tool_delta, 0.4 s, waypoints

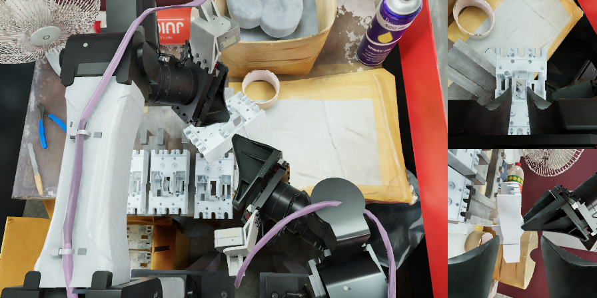R -7 487 111, -80 26 53, -14 -96 26, 56. L -38 494 187, 68 72 18, 60 -39 -70, 20. Camera 706, -7 97 23, 100 7 0

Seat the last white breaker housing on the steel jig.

R494499473496486527501 L511473499519507494480
